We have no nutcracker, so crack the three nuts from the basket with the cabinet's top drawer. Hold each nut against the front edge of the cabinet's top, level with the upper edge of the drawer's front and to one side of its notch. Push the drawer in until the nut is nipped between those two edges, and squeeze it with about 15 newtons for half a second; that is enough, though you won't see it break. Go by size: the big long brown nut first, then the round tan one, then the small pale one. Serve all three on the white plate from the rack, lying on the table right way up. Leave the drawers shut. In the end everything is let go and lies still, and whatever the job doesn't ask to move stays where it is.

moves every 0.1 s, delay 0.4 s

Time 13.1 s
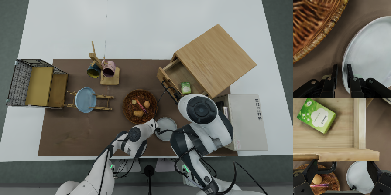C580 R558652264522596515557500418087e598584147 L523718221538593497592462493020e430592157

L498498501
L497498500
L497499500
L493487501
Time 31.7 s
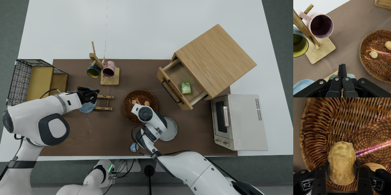C580 R504708251499600502470498595041e578596167 L433653284535582545580500439000e409586136

R516455494500547500490
R516457493500549501490
R516458492500549501490
R517458492500549500490
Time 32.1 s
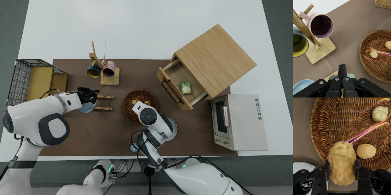C580 R507691251498600504495496600041e583591160 L433653284535582545579500439000e409586136

R519458492500550500490
R519458493501550499490
R519457494501550499490
R520456496502550498490
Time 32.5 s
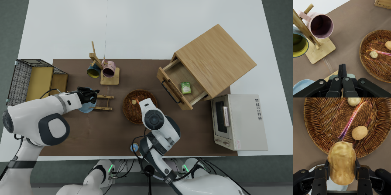C580 R511678250497600507543495590041e587588155 L433653284535582545579500439000e409586136

R520456497502550498490 L513502498501502499500
R520456498502550497490 L526504497502503498500
R520456498502550497490 L549507495504506496500
R520456499502550497490 L567510493506508494500
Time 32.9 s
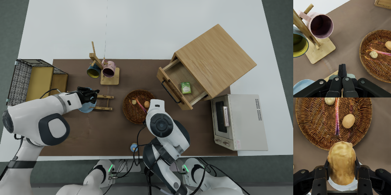C580 R515666247498600508582497557041e592586149 L433653284535582545579500439000e409586136

R521456500502550497490 L577513491507509493500
R522455501502550497490 L579515490508510493500
R527455505502551497490 L577515489508510493500
R532456509502551498490 L575515490508510493500
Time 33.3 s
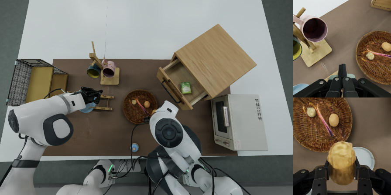C580 R520654246501600510600498509041e595584146 L440653284538581545578499437000e409586137

R545458519502549498490 L573515490508509494500
R557461528501546498490 L573515491509509494500
R567470538500536497490 L573515491509509494500
R572478544500527497490 L573515492509509494500
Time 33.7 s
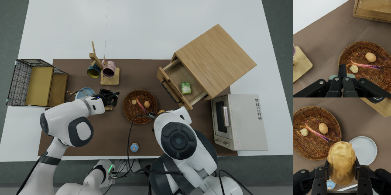C580 R525642245505599510591500459041e596584144 L465657281548575545571496430000e412586139

R572488549499516496490 L573514494509509494500
R571496551499509496490 L574512497509509494500
R568500551498504495490 L573513501508508495500
R565502551498501495490 L571513505508507495500
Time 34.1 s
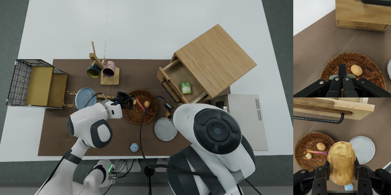C580 R541631252507599509566503425041e598584145 L489660277558569544563496423000e416587143

R552506544498499495490 L565516514507505496500
R539510537498498496490 L560518521506504497500
R522519527499498497490 L552520529505502499500
R511525520499498497490 L547521535504500499500
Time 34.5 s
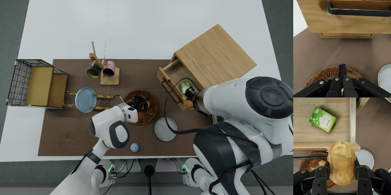C580 R563630265508599509556503417041e600584149 L511664273567562541555497417000e422588150

R504527513500498498490 L537516533504499500500
R502528508499498498490 L530511529504499500500
R504524506 L524506524503499501500
R505521505 L521502521503498501500
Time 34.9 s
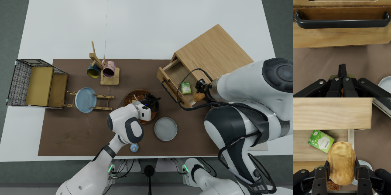C580 R575634273509599508556501417041e600586154 L529669276571559539550497414000e429593159

R507515507 L514500515502497500500
R510510508 L508500511502497500500
R512506510 L503501507
R513504511 L500501505
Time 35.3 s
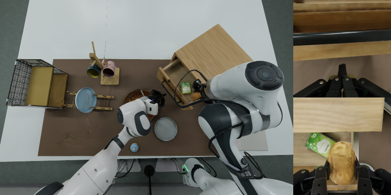C580 R575640275510599507556501417041e599586155 L537672282571558539549498413000e435598167

R510503510 L499500504
R507503509 L498501503
R504503508 L499501502
R503503507
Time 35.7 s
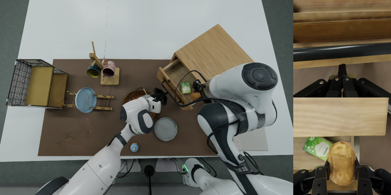C580 R577644276510599507556500417041e599586155 L541672285571557540550499413000e437600170

R503503507
R503502507
R502500506
R501498505
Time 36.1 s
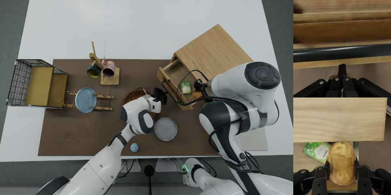C580 R578644277510599507556501417041e600586155 L541672286570557542551500414000e438600170

R501497503
R501497502
R501498501
R502498500
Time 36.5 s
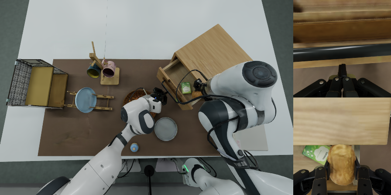C580 R579645278510599507557500418041e599586156 L541673286570558542552500414000e438600170

R502499499
R503499499
R503499499
R503499499
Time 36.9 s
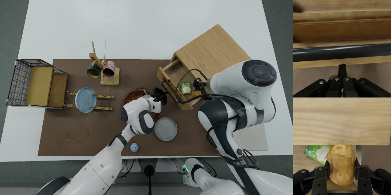C580 R578645279510599507557500418041e599586157 L541673286570558542552500414000e438600170

R503499499
R503499499 L506500504
R502500499 L513500509
R502500499 L519500513
R502500499 L522502516
R502500499 L520503516
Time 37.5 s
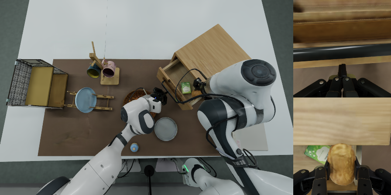C580 R579645279511599507557500418041e599587157 L541672286570557542552500414000e438601170

R502500499 L521503516
R502500499 L521503516
R502500499 L521503516
L520503515
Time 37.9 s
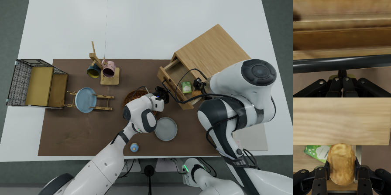C580 R579644279511599507557500418041e599587157 L545672288570557543552500415000e441603172

L520503515
L520503515
L518503513
L517503512e512516511
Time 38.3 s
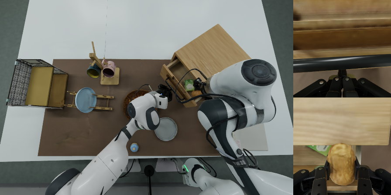C580 R579644278511599507557499418041e599587157 L550672292570557543553500415000e444606175

L519503514
L518503513
L517503512
L517503512
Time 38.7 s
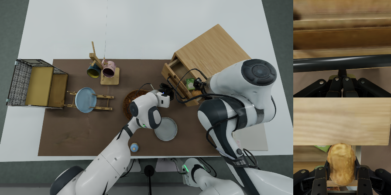C580 R579644279511599507557499418041e599587157 L552672293569557543553500415000e446608176

L517503512
L517503512
L517503512
L517503512
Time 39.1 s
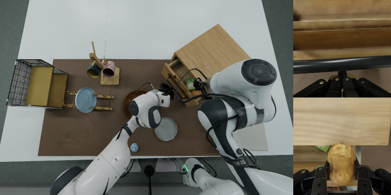C580 R579644279511599507557499418041e599587157 L552672293569558543553500415000e446608175

L517503512
L517503512
L517503512
L517503512
L517503512
L517503512
L517503512
L517503512
L517503512
L517503512
L517503512
L517503512
L517503512
L500500500500500500500
hold
L499500499
hold
L498500498
L497500497
L497499497
L496499496
L495499495
L496499495
L496499495
L496499495
L496499495
L496499495
L495499495
L496499495
L496500496
L496500497
L497501498
L498501500
hold
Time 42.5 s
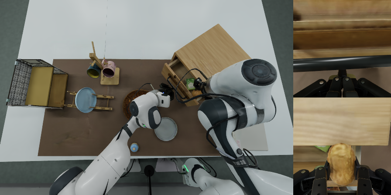C580 R579644279511599507557499418041e599587157 L551671293569558543553499415000e446607175

hold
hold
hold
hold
